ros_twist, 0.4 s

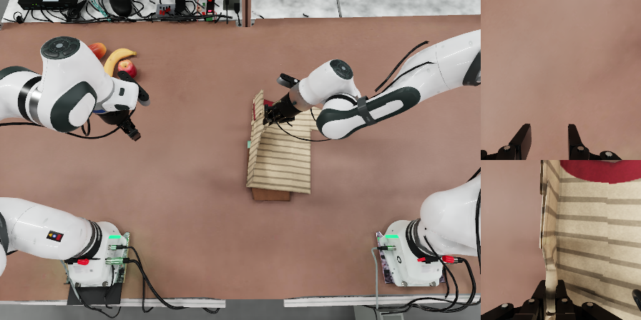R 415 -62 96, 2 51 -86, -2 -86 -51, 12. L 295 361 259, 0 0 -100, -73 -68 0, 39. Camera -94 19 1036, 36 2 -93, 0 -100 -2

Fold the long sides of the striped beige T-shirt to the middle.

right_twist: {linear: {x: -0.001, y: -0.021, z: -0.026}, angular: {x: 0.12, y: -0.01, z: 0.00}}
right_gripper: {position: 0.000}
left_twist: {linear: {x: 0.000, y: 0.000, z: 0.000}, angular: {x: 0.00, y: 0.00, z: 0.00}}
left_gripper: {position: 0.040}
